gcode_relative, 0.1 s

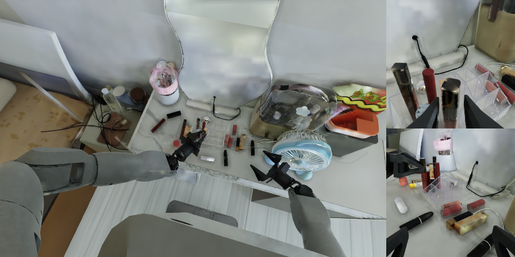R 429 -157 95, 49 87 -6, 87 -49 0, 89. L 479 117 93, 88 -45 -17, -46 -89 0, 27. Base. Head 15 66. Camera 142 72 931, 39 10 -92, 26 -96 0

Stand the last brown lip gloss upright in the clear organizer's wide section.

T1 G91 G1 X0.0 Y0.0 Z0.0 A0.0 B0.0 C0.0 S89.1
T2 G91 G1 X0.0 Y0.0 Z0.0 A0.0 B0.0 C0.0 S32.8
